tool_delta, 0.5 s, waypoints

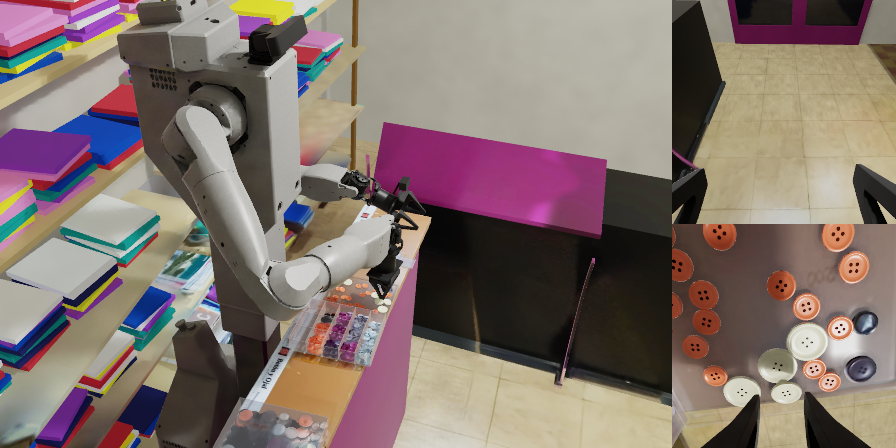R 134 1255 1491, -1 100 0, 47 0 88, 27. L 247 1151 1707, 87 36 -33, -35 -1 -94, 89. Camera 1294, 0 56 83, 100 0 0

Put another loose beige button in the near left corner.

R489500510499500495499
